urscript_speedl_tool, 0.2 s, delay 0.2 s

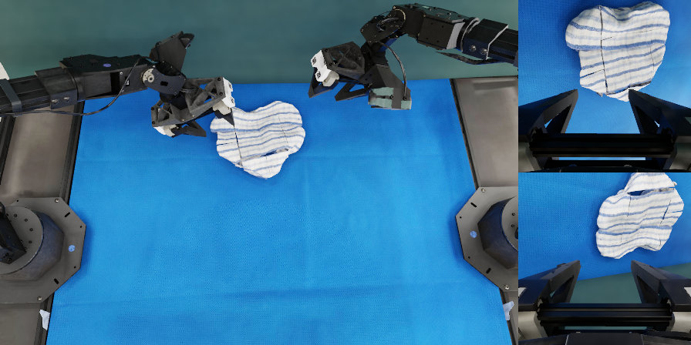R 128 672 438, -45 89 -9, -87 -46 -18, 61. L -91 688 381, 42 90 7, 89 -43 14, 60. Camera 801, -1 93 38, 100 1 0

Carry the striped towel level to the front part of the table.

speedl(in_tool([0.000, 0.000, 0.000, 0.00, 0.00, 0.00]), a=5) # right
rq_move(6) # right
speedl(in_tool([-0.001, -0.003, 0.001, 0.04, -0.01, -0.01]), a=5) # left
rq_move(7) # left
